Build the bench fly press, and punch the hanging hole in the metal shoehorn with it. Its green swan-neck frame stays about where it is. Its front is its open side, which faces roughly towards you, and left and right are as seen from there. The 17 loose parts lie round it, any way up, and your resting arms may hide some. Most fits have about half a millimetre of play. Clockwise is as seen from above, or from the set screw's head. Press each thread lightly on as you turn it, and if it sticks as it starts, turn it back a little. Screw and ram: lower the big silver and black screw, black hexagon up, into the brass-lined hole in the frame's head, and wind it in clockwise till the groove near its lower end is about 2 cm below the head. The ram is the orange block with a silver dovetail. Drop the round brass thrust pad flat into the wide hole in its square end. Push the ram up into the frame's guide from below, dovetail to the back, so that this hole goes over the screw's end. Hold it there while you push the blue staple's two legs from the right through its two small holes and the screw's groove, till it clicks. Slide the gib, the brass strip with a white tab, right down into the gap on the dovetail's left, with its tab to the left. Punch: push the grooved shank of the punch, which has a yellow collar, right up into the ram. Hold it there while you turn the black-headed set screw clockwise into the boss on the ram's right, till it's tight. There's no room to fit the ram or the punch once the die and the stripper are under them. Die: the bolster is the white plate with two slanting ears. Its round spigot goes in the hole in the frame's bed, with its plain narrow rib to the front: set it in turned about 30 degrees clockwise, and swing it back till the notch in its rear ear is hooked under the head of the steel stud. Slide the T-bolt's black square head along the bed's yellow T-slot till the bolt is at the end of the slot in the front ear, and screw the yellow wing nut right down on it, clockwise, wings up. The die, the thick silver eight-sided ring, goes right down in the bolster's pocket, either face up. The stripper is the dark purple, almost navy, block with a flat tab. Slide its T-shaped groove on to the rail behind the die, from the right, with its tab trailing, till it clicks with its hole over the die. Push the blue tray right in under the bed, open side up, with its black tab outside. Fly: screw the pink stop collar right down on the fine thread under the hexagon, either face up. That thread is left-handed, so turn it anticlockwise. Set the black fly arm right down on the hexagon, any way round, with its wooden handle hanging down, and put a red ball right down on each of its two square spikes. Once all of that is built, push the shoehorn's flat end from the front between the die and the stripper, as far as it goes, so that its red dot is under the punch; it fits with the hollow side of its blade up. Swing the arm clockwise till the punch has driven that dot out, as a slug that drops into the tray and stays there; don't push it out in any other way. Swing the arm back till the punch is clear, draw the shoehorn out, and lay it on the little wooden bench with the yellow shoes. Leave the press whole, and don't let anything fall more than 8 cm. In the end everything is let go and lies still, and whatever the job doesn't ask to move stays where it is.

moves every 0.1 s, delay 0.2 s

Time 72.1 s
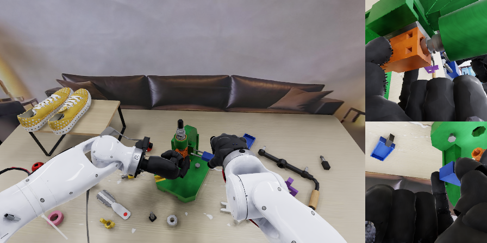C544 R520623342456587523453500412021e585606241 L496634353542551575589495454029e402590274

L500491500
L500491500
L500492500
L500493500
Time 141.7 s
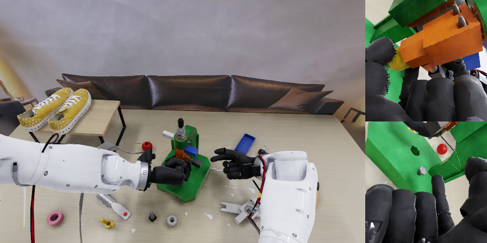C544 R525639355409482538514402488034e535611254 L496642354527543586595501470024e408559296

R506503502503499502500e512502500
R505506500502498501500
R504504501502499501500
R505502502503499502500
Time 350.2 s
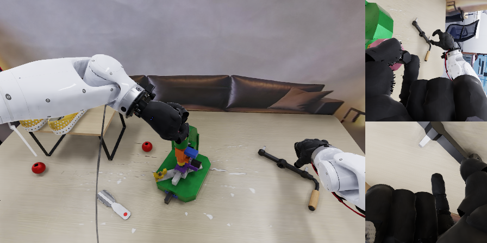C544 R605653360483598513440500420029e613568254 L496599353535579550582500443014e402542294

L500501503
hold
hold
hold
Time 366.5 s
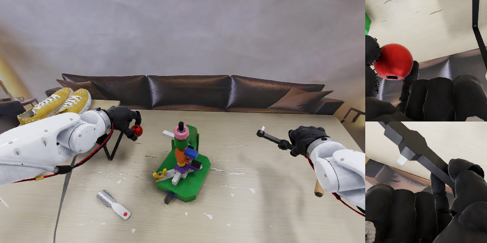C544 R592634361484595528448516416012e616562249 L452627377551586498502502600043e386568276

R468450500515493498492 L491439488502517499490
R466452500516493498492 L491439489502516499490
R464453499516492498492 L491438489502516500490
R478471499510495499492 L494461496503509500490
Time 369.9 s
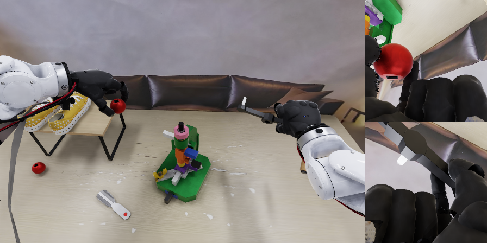C544 R570603362481581556464548420012e618558245 L447592369547586481538499592043e378554271

R447466518522486500492e484532518
R444463514524486501492e480537518
R443462508525486501492e475541516
R447463502526487501492e470543513
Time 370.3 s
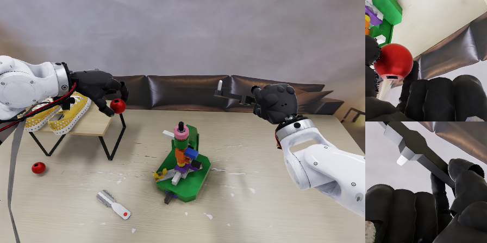C544 R552590370471564571480569430012e613568252 L447592369547586481538499592043e378554271

R453469496525489502492e466545509
R460476492523492502492e461545505
R467485490521494502492e458544500
R473494489519496501492e455541495
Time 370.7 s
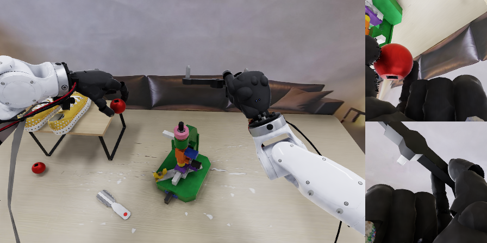C544 R528574370455533583492591460012e602585258 L447592369547586481538499592043e378554271

R478505488516498500492e453537491
R482514488512500500492e453533487
R484522490508500500492e455528484
R486527490505500500492e457522484
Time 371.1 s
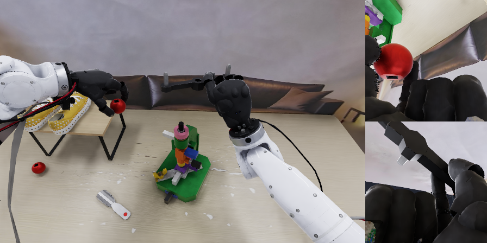C544 R513570364448505585496600492012e581603256 L447592369547586481538499592043e378554271

R488529491503501499492e461518483
R488529491500500499492e466513484
R490526492499500500492e472509486
R493520494e480506490
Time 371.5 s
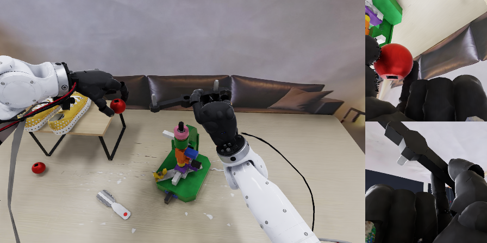C544 R506580359448499585499600500012e565611251 L447592369547586481538499592043e378554271

R496513497499500500492e488503494
R499506498e495501497
hold
hold
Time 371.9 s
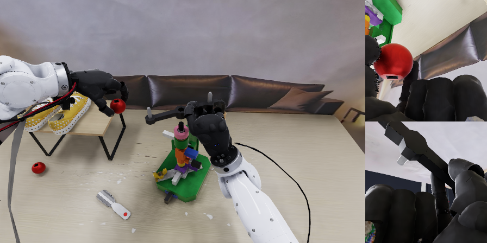C544 R504586357447500585500600500012e557614247 L447592369547586481538499592043e378554271

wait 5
R499502500
R499506500
R500507501
R500507501
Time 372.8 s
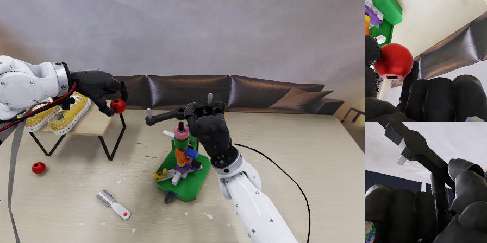C544 R504587357447500585500600500012e557614247 L447592369547586481538499592043e378554271

R500506501
R500506501
R500506501
R500507501
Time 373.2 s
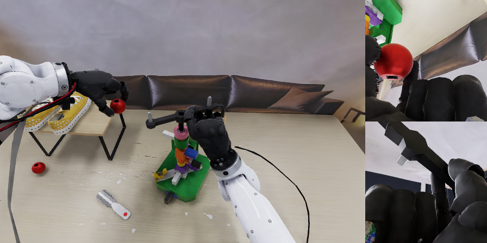C544 R503590357447500585500600500012e556614247 L447592369547586481538499592043e378554271

R500506501
R500505501
R500505501
R500505501
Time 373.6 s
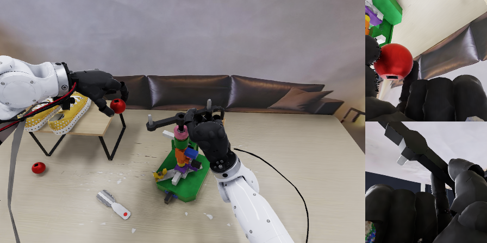C544 R503592357447500585500600500012e556614247 L447592369547586481538499592043e378554271

R500504501
R500504500e505499503
R500504500e506499503
R499505500
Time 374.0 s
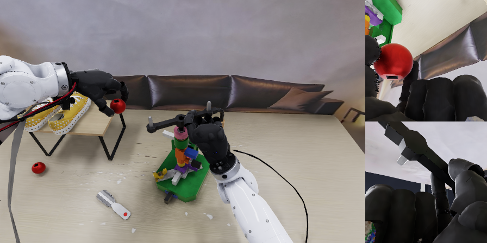C544 R503594357447500585500600500012e556614247 L447592369547586481538499592043e378554271

R499506501
R500507501
R500509500
R500507500
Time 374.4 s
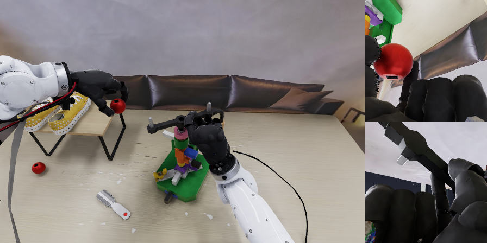C544 R504595357447500585500600500012e557614248 L447592369547586481538499592043e378554271

R500508500
R499508500
R499507500
R500506500e506498504
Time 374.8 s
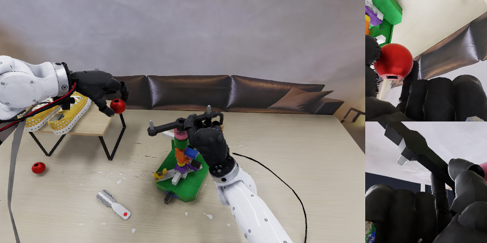C544 R504598357447500585500600500012e557613249 L447592369547586481538499592043e378554271

R500505500e507498504
R499506500
R499505500
R500504500
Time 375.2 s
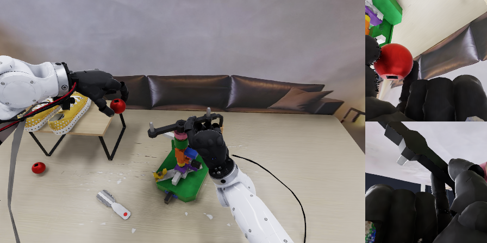C544 R504600357448500585499600500012e558613250 L447592369547586481538499592043e378554271

R500503500
R500502500
R500502500
R500503500
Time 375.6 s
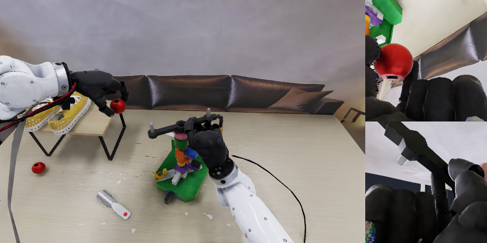C544 R504600357447500585499600500012e558613250 L447592369547586481538499592043e378554271

R500503500
R500502500
R500502500
R500503500
R500503500
R500502500
R500502500
R500503500
R500503500
R500502500
R500502500
R500502500
R500503500
R500503500
R500502500
R500502500
R500502500
R500502500
R500502500
R500502500
R500502500500500500514
R500502500500500500509
R499502500500500500505
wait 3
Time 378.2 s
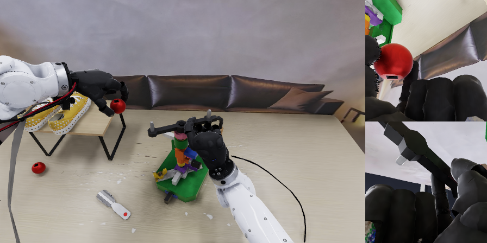C544 R504601357448500585500600500016e558613250 L447592369547586481538499592043e378554271

R503500494
R508500487
R513498480499500500509
R516497478499500500509
R524498483495498503509
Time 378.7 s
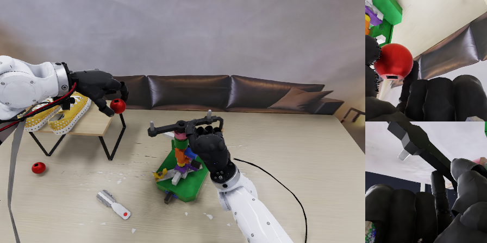C544 R505601353447500585500600500018e560613247 L447592369547586481538499592043e378554271

R531500490490497507506
R529501497490497507505 L515497498
R523502502490497506500e516496492 L530495497
R522502505490497506500e515496495 L540492495
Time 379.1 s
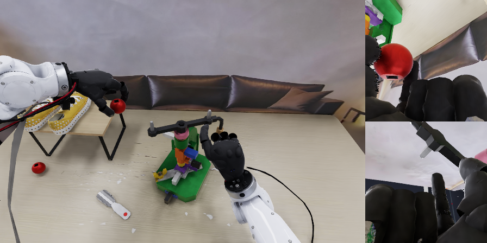C544 R514601348444505583494599489028e566614238 L448592369547586481538499593043e379554271

R512501501495498503500 L524494497
R512501502495499503500 L523494497
R516501504492497505500 L529494498
R521501505491497506500 L540491495500502500490
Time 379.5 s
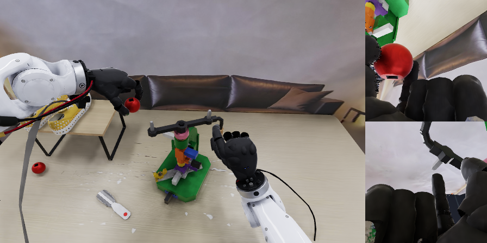C544 R521603349440511579487597477029e571613236 L459590368547586481538500593043e381555275

R513500503495499504500 L525494496
R511500502494499503505 L524494497
R513501504491497505505 L529493498
R517501504491497506500 L539491495
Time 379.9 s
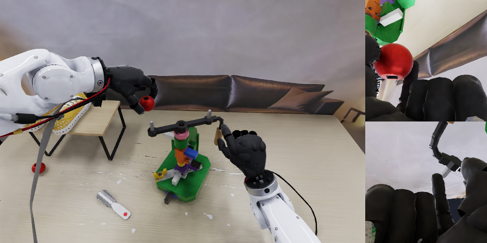C544 R527605350436516576482592466030e573612234 L470588367547586481538500592043e385555279

R511500503495498504500 L524494497
R510500503495498504500 L523495497
R512501504492497505500 L529495498500501500490
R514501505491497505500 L538493495
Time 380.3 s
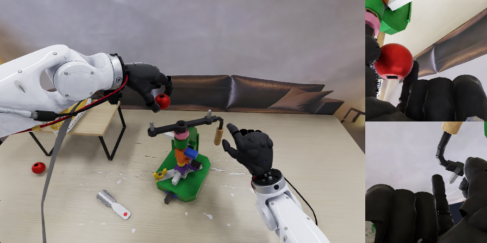C544 R531606351433519571478587456033e575611233 L481586366547586480539500592043e389556283

R509499503495499503500 L522495498
R508499502495499504505 L522495498
R509501503491497506505 L528495498
R511502505490497506500 L538493495e522493516
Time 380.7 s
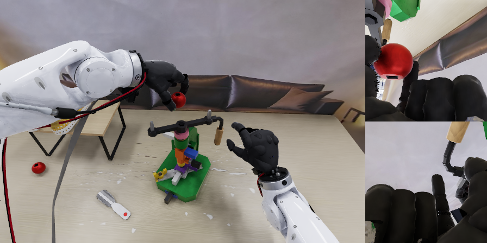C544 R535608353428522566474579444034e578610232 L493584365547586480540500592043e395555289

R508499503495498503500 L522496498e514493510
R506499503495498504500 L522496499
R507501505492497506500 L529496499
R508501505491497506500 L535494495500502501490
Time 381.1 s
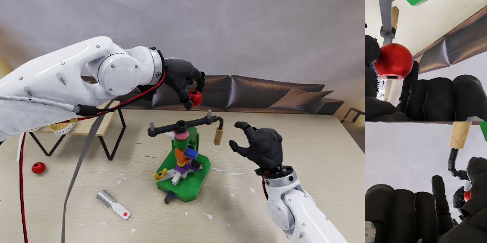C544 R537609354424525561471571435037e579610232 L503582363547586480540499591043e401554293

R506498503495499503500 L519497498
R505498504493497504500 L506504501
R506502506488495508500 L501512502
R506502508486495509505 L501510499
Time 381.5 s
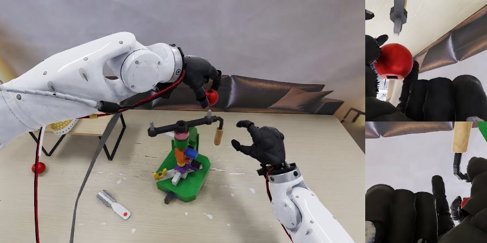C544 R540611356420526554469558425037e580609232 L514580363546586480541500591043e408553297

R504502508486495509505 L500505499
R501501508486495509500
R500501508486495509500
R497501507488495508500
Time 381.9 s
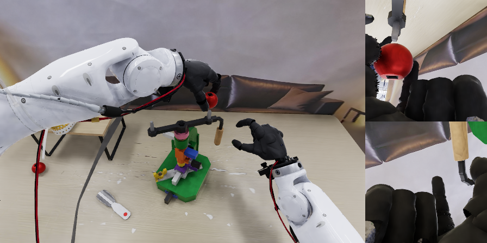C544 R541614359412525542468536412041e581608233 L514583363546586479541500591043e409554297

R497500507490496506500
R498501506491497505500
R497501505492498505500
R497502505492497505500
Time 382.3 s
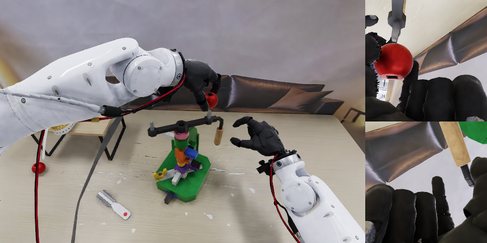C544 R540616361408522532471517406041e582608236 L514583363546586479541500591043e409554297

R496501505492497506500
R497500505494498504500
R498499503497499502500
R500498502
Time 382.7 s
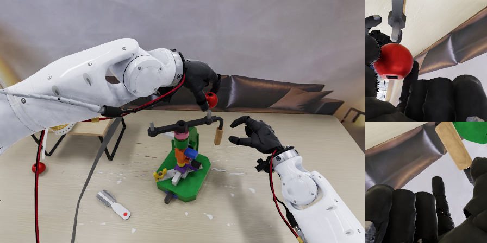C544 R538617363405518526474502403041e582608238 L514583363546586479541500591043e409554297

R500498501
R500498501
R500498500
R500498500
R500498500
R500498501
R500497501
R500498500
R500498500
R500498500
R500497501
R500498501
R500498500
R500498500
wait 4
L502502499500501501490
L503505498499503503490
L504505498499504504490
L503504500500502502490
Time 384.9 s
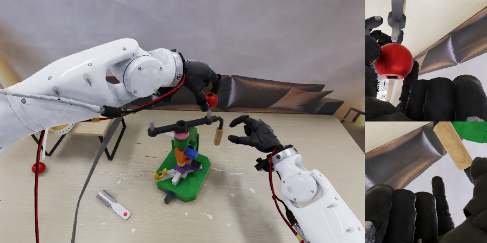C544 R538617363404517524475499403041e582608239 L514584363545587479542501591043e409554297

L502505500500501501490
L501506499
L501506499
L501505500
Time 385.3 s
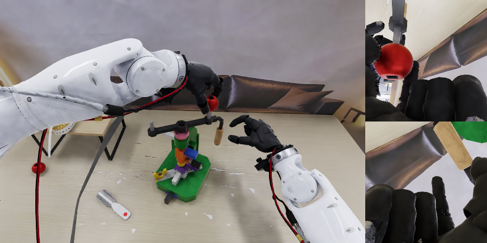C544 R538617363404517524475499403041e582608239 L515585362542588477544502590043e410554298

L501504500
L501504500
L501504499
L501507499
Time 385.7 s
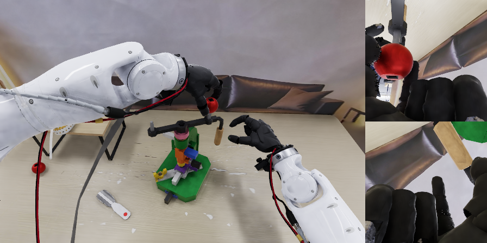C544 R538617363404517524475499403041e582608239 L515587362542588477544502590043e410554298

L501508499
L500507499
L500506500
L500507500
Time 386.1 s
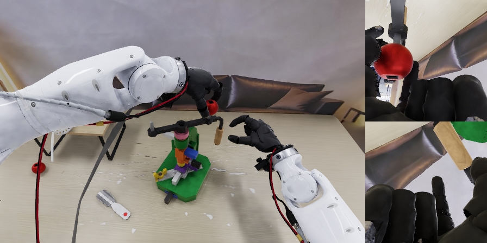C544 R538617363404517524475499403041e582608239 L515589362542588477544502590043e410555297

L500507500
L500508500
L500508500
L500507500
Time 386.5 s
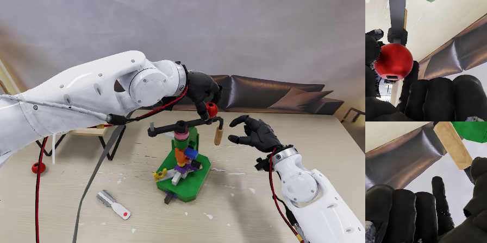C544 R538617363404517524475499403041e582608239 L515591362542588477544502590043e410556297

L500505500
L500504500
L500505500
L500505500
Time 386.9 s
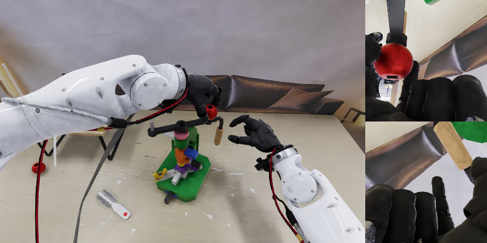C544 R538617363404517524475499403041e582608239 L515594362542588477544502590043e410557297

L500503500
hold
hold
hold
